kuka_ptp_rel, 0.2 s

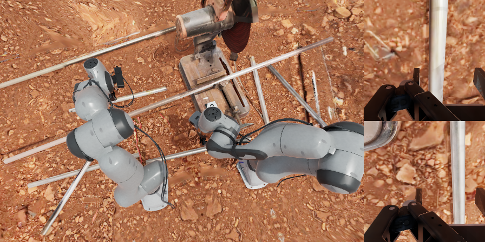R joints 50 -27 6 -165 10 139 -36, 189 -15 160, -4 7 -100, -99 9 5, 67. L joints 24 20 -11 -119 5 138 -82, 571 446 109, -1 0 -100, -100 -6 1, 68. Camera -36 133 1264, 29 -6 -96, -19 -98 0

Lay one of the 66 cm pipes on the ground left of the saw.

R: PTP_REL {A1 1.31, A2 1.44, A3 1.66, A4 -0.80, A5 -0.17, A6 1.65, A7 0.39}
R: GRIP(67.7)
L: PTP_REL {A1 0.02, A2 -0.10, A3 -0.03, A4 -0.12, A5 -0.12, A6 -0.02, A7 0.10}
L: GRIP(67.7)
